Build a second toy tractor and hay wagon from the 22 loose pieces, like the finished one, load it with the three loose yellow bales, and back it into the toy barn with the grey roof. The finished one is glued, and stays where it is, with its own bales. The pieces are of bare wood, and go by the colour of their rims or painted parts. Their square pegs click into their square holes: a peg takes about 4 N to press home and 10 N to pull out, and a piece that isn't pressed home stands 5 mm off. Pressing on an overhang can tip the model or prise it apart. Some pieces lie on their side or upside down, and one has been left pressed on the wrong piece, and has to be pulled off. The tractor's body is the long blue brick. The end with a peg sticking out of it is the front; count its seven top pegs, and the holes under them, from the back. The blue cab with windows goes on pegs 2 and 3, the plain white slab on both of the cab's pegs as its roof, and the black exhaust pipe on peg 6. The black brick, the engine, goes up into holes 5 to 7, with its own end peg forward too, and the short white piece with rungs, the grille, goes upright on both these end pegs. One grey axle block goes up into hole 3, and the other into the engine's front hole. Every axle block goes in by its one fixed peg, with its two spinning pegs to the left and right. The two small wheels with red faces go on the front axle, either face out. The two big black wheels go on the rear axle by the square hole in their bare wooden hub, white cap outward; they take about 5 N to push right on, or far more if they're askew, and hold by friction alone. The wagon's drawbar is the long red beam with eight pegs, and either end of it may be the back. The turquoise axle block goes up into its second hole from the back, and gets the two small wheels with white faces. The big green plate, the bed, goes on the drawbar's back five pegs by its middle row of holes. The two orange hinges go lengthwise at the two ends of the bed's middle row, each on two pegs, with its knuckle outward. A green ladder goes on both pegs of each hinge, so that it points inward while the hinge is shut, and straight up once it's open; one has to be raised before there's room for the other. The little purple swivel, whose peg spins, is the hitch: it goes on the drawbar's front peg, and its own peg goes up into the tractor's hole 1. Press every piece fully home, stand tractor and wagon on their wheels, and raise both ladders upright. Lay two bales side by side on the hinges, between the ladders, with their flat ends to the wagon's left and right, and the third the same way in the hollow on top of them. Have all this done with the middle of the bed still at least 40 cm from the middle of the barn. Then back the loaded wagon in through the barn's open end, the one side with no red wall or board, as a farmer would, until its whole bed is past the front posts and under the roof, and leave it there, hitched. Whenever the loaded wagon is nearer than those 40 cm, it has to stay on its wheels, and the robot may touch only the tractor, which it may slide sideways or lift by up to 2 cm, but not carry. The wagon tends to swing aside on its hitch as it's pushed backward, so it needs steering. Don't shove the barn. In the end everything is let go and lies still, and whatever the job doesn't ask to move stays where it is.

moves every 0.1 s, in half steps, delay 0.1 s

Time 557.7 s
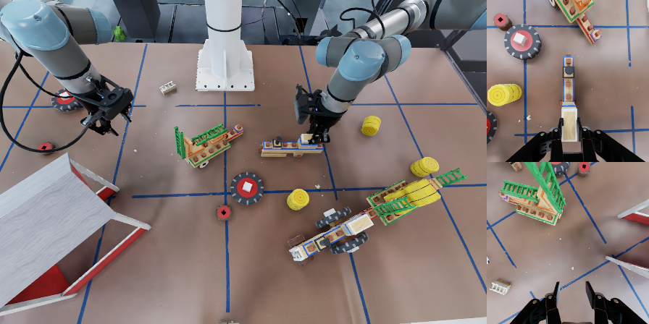C565 R412634341500600500454500411055 L565648344500600500497500600031

L501508502
L501508502
L501508502
L501508502
L501508502
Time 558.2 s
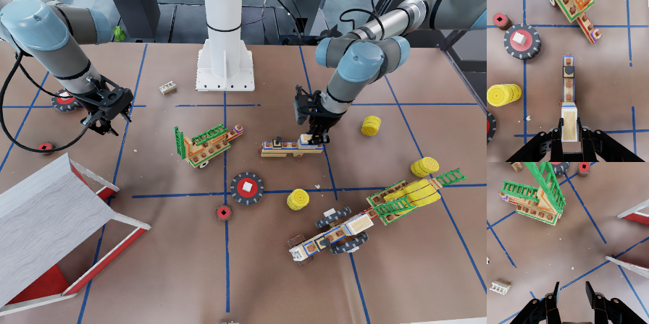C565 R412634341500600500454500411055 L565649344500600500497500600031

L501508502
L501510502
L501508502
L501510502
L500500500
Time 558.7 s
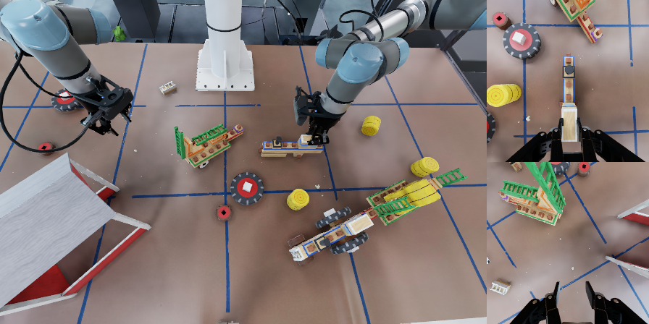C565 R412634341500600500454500411055 L565649344500600500497500600031

hold
L501498502
hold
hold
hold
L501498502500500500524
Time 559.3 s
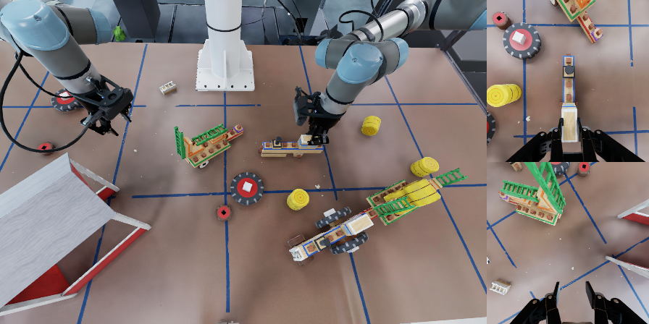C565 R412634341500600500454500411055 L565650343500600500497500600031

L500498500500500500524
L500498500500500500524
L500498500500500500524
L500498500500500500516
hold
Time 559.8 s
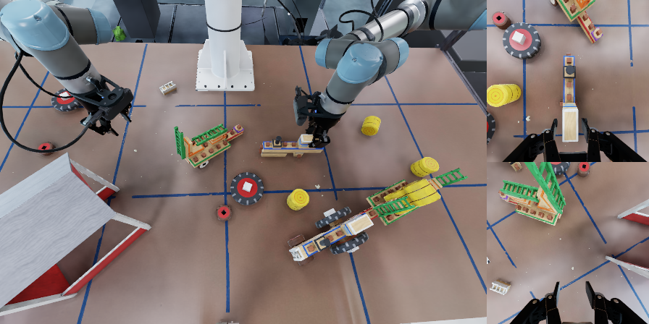C565 R412634341500600500454500411055 L565649344500600500497500600055

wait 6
L494472499
L488444500
L444450498500500496500
L401464497500500493500
L375496497500500488500
L360524500501500487500
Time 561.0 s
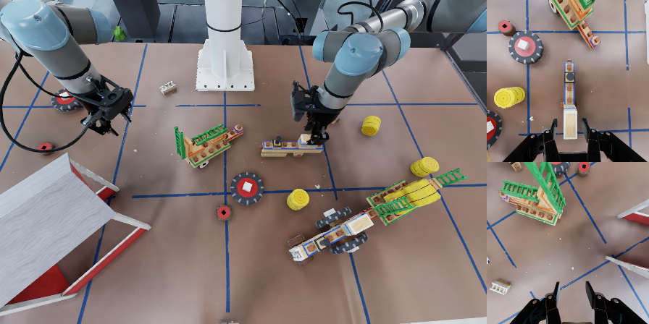C565 R412634341500600500454500411055 L560644343501600500497500600055

L386552500501500490500
L415568500502500492500
L446558501
L469542503
L483526504
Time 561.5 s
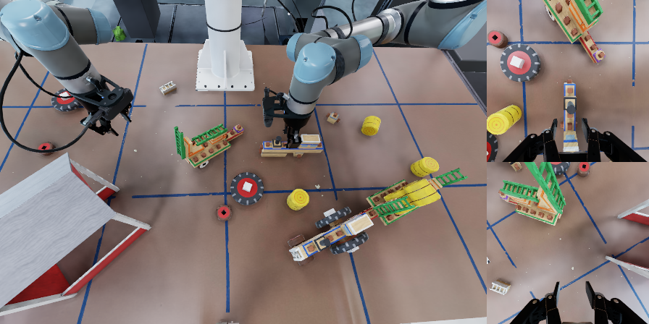C565 R412634341500600500454500411055 L545650343506600500497500600055

L491514504
L494508502
L497506502
L497504502
hold
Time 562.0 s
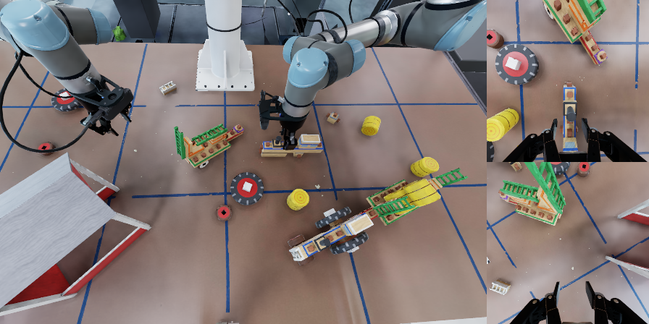C565 R412634341500600500454500411055 L543652343507600500497500600055

hold
hold
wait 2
L503528501498500501487
L506558501497502502487
L508574502497502502487
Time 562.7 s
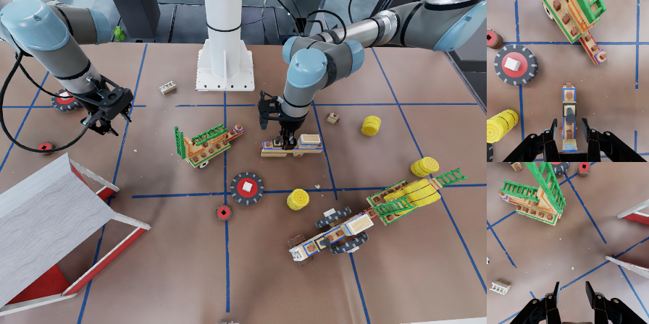C565 R412634341500600500454500411055 L543653343507600500497500600055

L511582502
L508568502500500500492
L506552501500500500495
L506534501500500500495
L503520501500500500495
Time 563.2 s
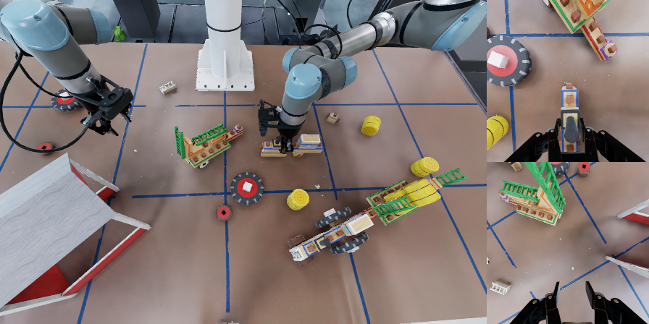C565 R412634341500600500454500411055 L543663343506600499498501600040

L503512501500500500486
L503506501500500500487
L503504501500500500487
L503502501500500500487
L503502501500500500492
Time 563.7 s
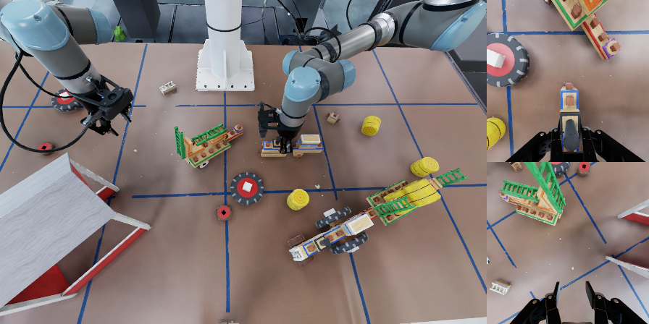C565 R412634341500600500454500411055 L543665343506600499498501600032

L504500502500500500492
L504500502502500499492
L504500502
L504500502
L504500502
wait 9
L504500500499498491490
L504500500499498484490
L504498500499500484490
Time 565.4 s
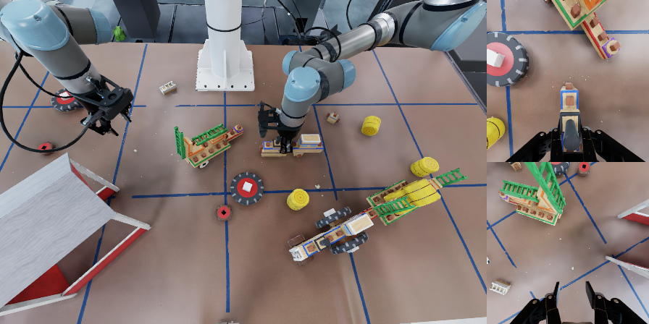C565 R412634341500600500454500411055 L544665343506600499498501600032

L503496501500500488490
L502484499500500493490
L503474501
L503474501
L499478498
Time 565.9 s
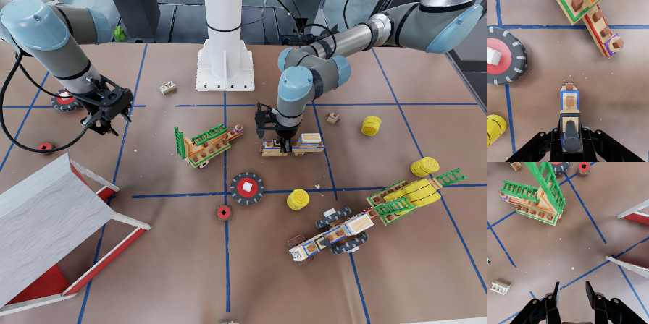C565 R412634341500600500454500411055 L544664344513599499498501600032

L500484496
L500490496
L500492496
L500494496
L499494498
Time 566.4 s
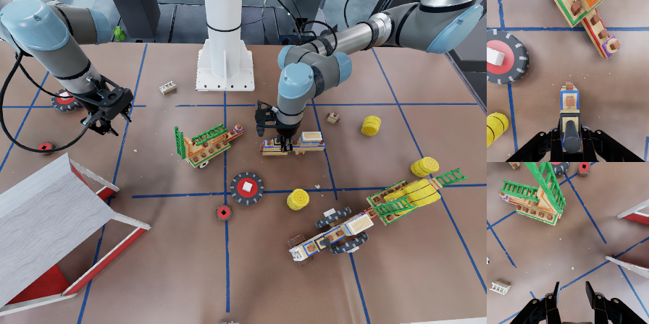C565 R412634341500600500454500411055 L544662344513599499498501600032

L499496498
hold
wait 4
R505510534500490500500 L512476511500498500490
R510518572500480500500 L524450523500496500490
R519532626499456498500 L561442558500482500490
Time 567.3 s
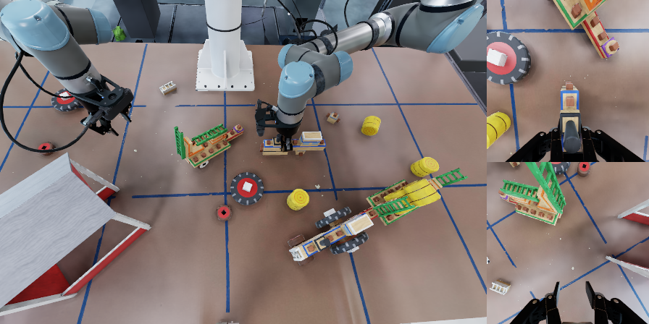C565 R412634342500600500454500411055 L544661344512599499498501600032

R525542669499438498500 L596444591500468500490
R530550699499416498500 L626454619500450500490
R533552719500400500500 L645464637500436500490
R534554728500390500500 L654470651500426500490
R533554733500382500500 L660472657501418502490
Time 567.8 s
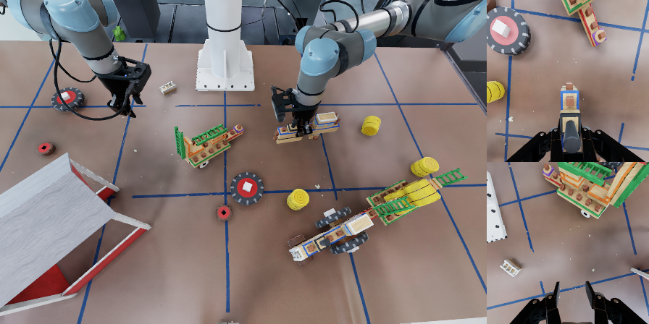C565 R416641366500600500487500401055 L559653357512599501479501598032

R534554735500384500500 L661472658501414502490
R534552735502386499500 L661472658501412502490
R531552722502400499500 L659470659501414502490
R530552709502412499500 L658470658501418502490
R523562666501436497500 L650472649501428502490
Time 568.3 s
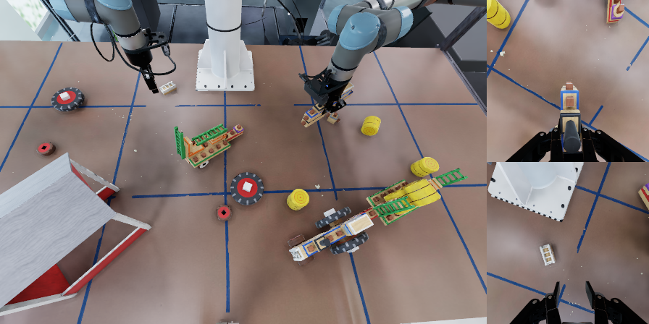C565 R421650401499600500544500410055 L583649380510599506439501580032

R519572626499456498500 L642476640501438502490
R511560581499474498500 L613498613500456500490
R504546547500486500500 L589518590500470500490
R502526525500492500500 L558522558500482500490
R500514512 L535520537500490500490
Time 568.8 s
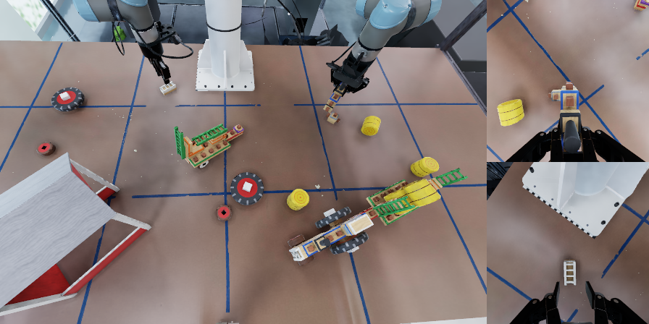C565 R424658419500600500563500422055 L602648399507599509419500559032

R500506504 L522516519
R499504503 L514510510
L509506506
L505504504
L504502502
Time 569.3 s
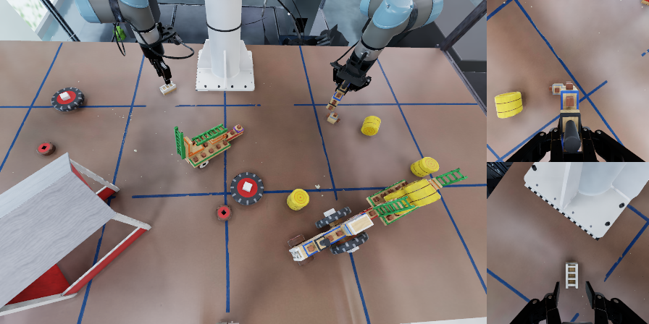C565 R424660420500600500564500423055 L605649402506599509417500556032

hold
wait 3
L519504485498502501490
L539508472496504500490
L545518466
L545526466
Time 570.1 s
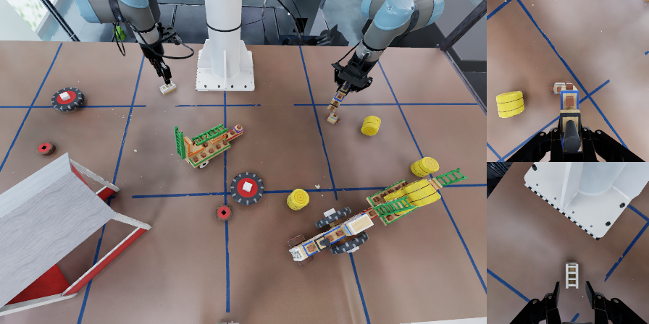C565 R423660420500600500564500423055 L607650401506599508417500556032

L533524477
L521518484
L509510492
L501504494
hold
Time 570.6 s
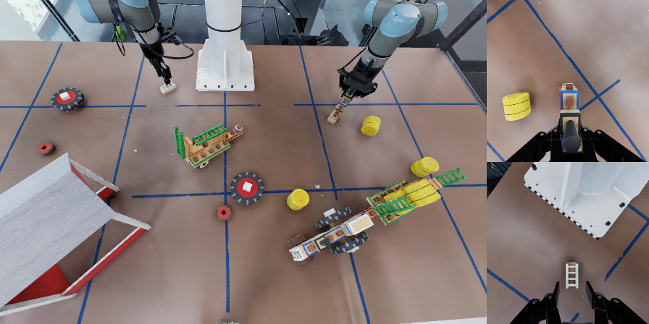C565 R423660420500600500564500423055 L612653398507600507418501557032

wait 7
L503500501
hold
L503502501
hold
L503504501
L503506501
L503506501
L501506502
L501506502
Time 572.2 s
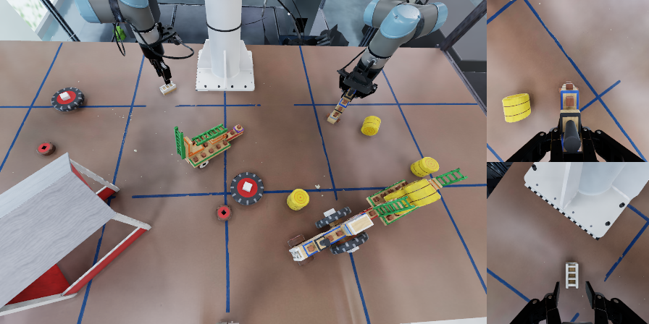C565 R423660420500600500564500423055 L612654397506600507418501557032

L500506500
L500506500
L500506500
L498506501
L498506501
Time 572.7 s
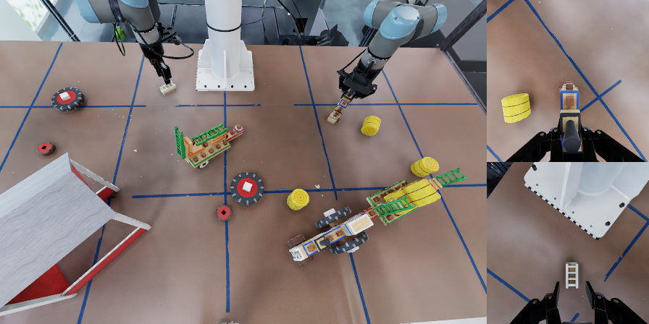C565 R423660420500600500564500423055 L612654397506600507418501557032

L500506500
L500508500
L500508500
L500508500
L498508501
L498508501
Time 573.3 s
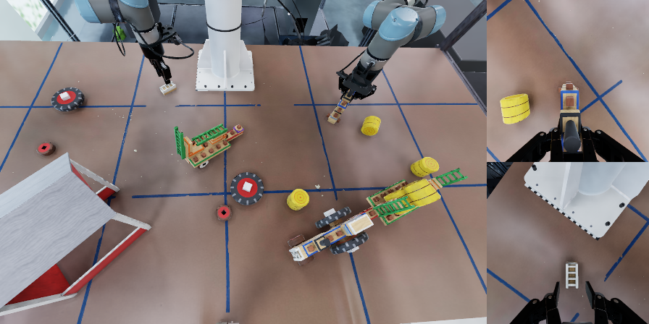C565 R423660420500600500564500423055 L612655397506600507418501557032

L498508501
L498508501
L500506500
L500506500
L501506502
